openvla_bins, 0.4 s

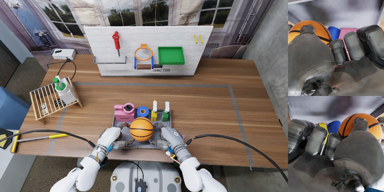R 44 190 780, -57 25 78, -32 81 -49, 52, tips -61 -129 236, -60 -194 238, -27 -138 139, -6 -140 136, 14 -147 129. L -67 190 780, 60 24 77, -31 -81 49, 52, tips -64 126 239, -66 191 240, -27 136 142, -7 138 139, 12 145 130. Camera 853, -1 -52 -85

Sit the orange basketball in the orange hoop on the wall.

128 91 87 128 128 128 143 128 128 128 128 128 128 128 128 128 128 128 128 128 128 128 128 90 86 128 128 128 146 128 128 128 128 128 128 128 128 128 128 128 128 128 128 128
